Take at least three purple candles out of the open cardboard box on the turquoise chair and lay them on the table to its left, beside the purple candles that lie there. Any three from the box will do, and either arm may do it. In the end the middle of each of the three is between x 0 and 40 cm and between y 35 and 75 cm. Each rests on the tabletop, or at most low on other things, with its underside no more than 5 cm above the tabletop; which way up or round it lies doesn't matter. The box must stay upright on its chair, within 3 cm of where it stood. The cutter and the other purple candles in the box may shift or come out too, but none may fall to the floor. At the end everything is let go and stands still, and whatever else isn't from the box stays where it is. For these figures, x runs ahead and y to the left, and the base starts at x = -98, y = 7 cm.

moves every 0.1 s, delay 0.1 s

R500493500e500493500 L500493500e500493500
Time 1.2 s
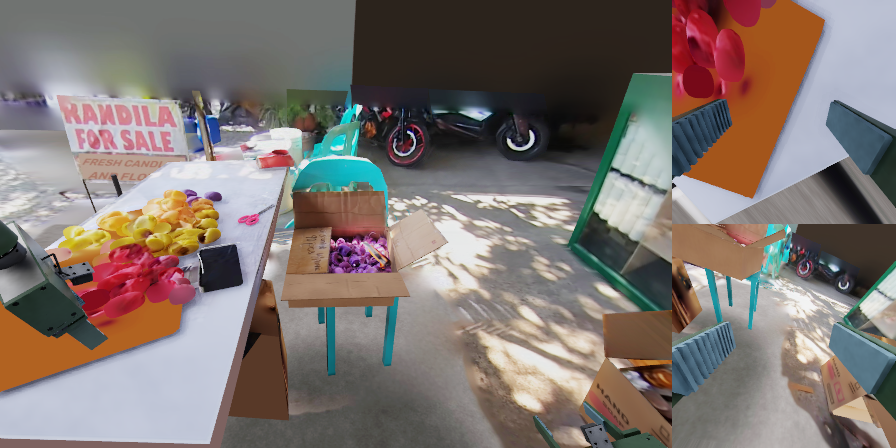C528 R603647337501535594595470511086e626642192 L404592339502596529575518436086e341576306 E500528

R500488500e499486499 L501485500e500485500
R500484500e499482500 L501481500e500481500
R500483500e499482499 L501481500e501482501
R501484500e499483499 L501481500e501482501
R501484500e499483499 L501482500e500482500
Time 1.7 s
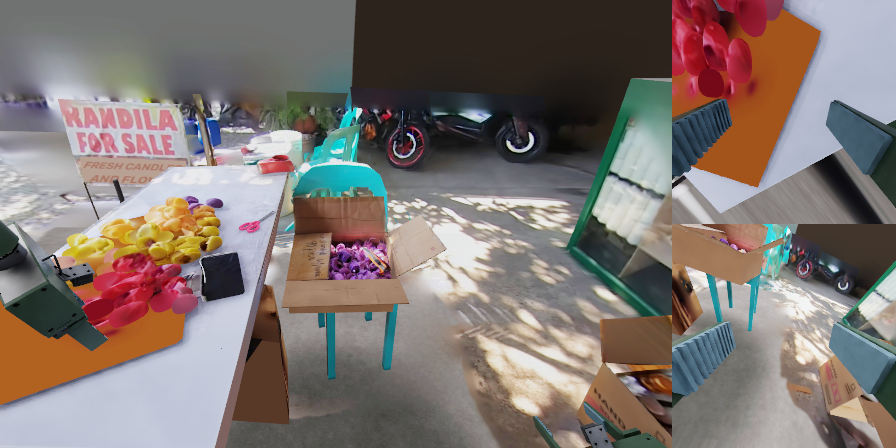C528 R602644339500535593595470511086e626641194 L402590340502596529576518437086e340575306 E500528

R500483500e499482500 L501482500e500482500
R500483500e499482500 L501481500e500481500
R500484500e499482499 L501481500e500482500
R500489500e499487499 L501487500e500487500
R500495500e500495500 L501494501e500494500
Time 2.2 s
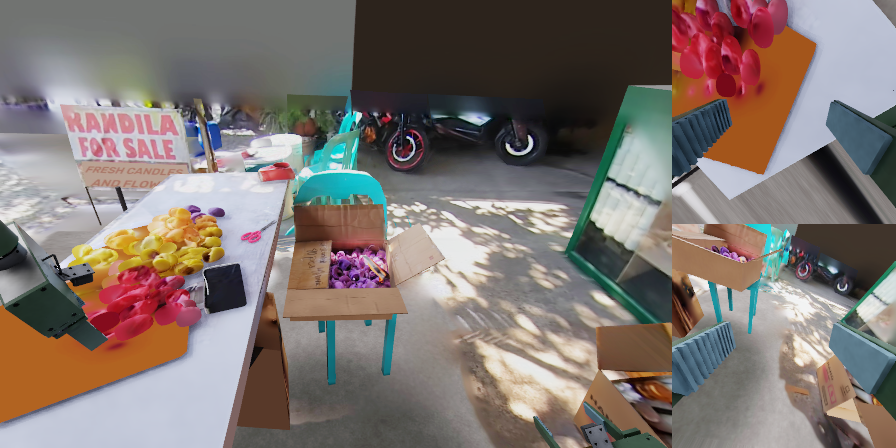C528 R604644339501535594595470510086e626642193 L404590340502596529575518436086e342576307 E500528

Re499498499 Le500499500
Re499498499 Le500499500
Re499498499 Le500499500
Re499498499 Le500499500
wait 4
B505498494
B509496489
B514494484
B517493482
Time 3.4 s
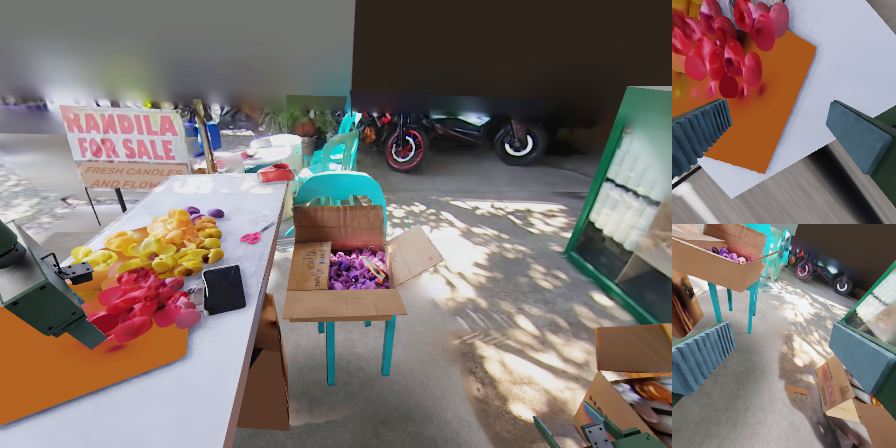C528 R603645339503535593595470509086e623642193 L404591344503596529574518435086e341576313 E500528

B518492480
B518492480
B518492480
B518492480
B518492480
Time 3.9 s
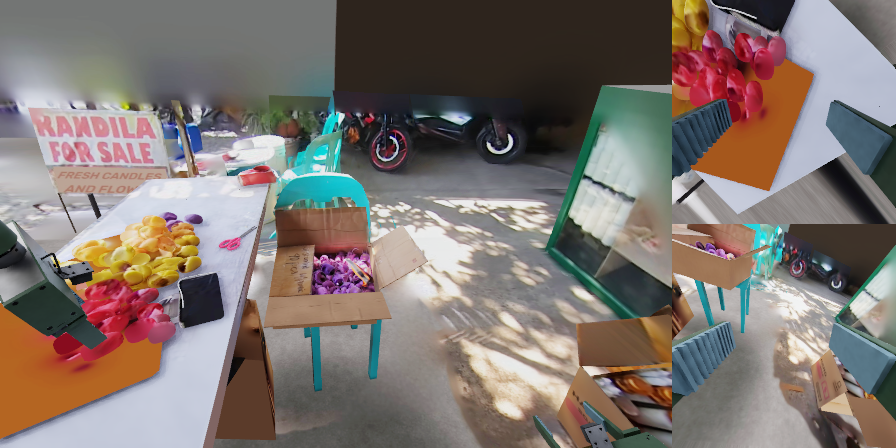C528 R603647336502535593595470509086e624644190 L403592340502596529574518436086e341577307 E500528

B518492480
B518492480
B518492480
B518492480
B517492480
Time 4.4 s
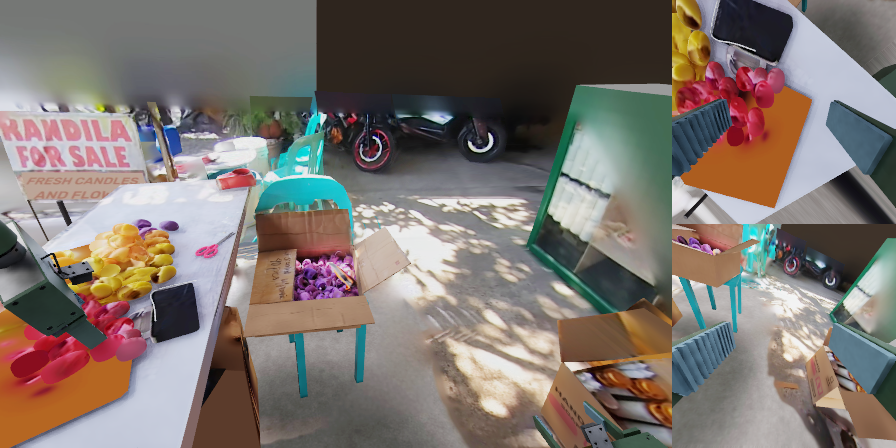C528 R605643342503535593595470509086e625639196 L405588347503596529574518435086e343573315 E500528

B517492480
B517493480
B518493480
B518493480
B518492480
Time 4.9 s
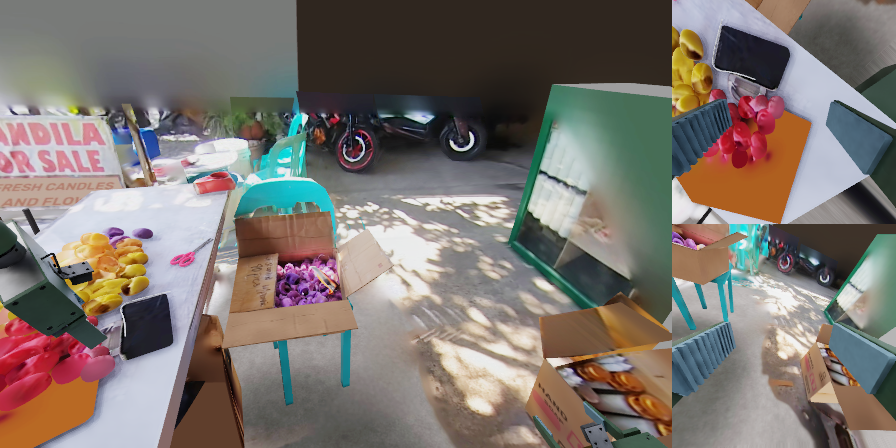C528 R604645344502535593595470509086e624642198 L404591349503596529574518435086e342576317 E500528

B518492480
B518492480
B518492480
B518492480
B518493480
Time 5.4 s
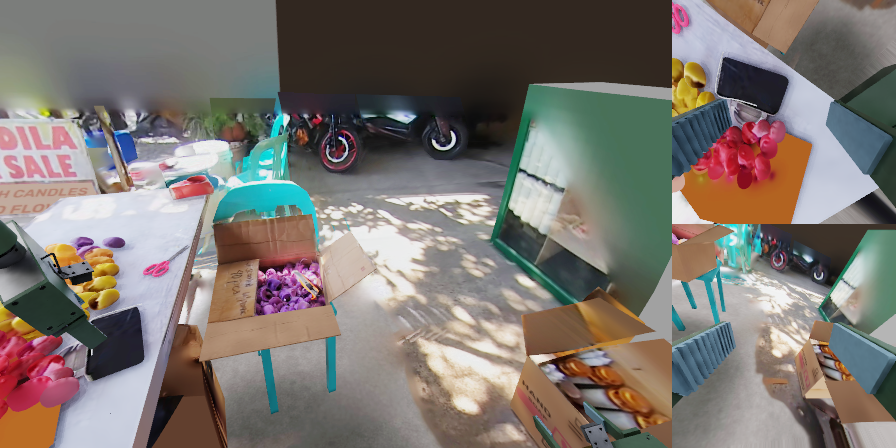C527 R605642342501535593595470510086e626639196 L405587345502596529575518436086e343572312 E500528

B518493480
B518493480
B518492480
B518492480
B518492480
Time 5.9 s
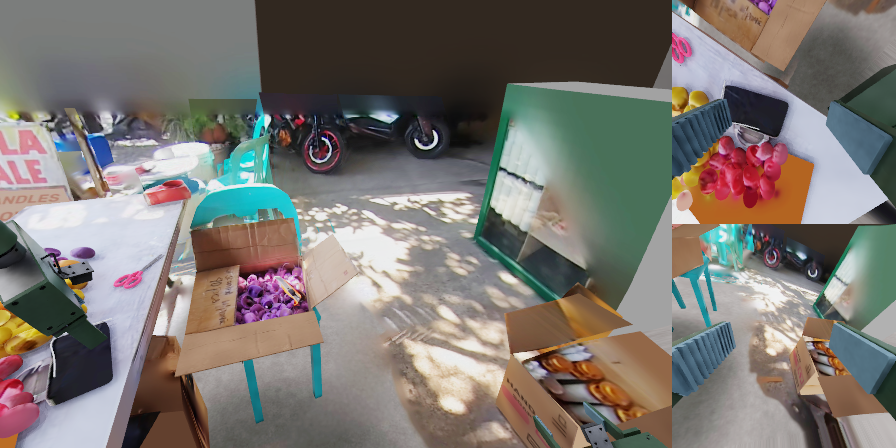C529 R604648336503535593595470508086e624645191 L405594343503596529574518435086e342579311 E500528

B518492479
B518493480
B518493480
B518493480
B518492480
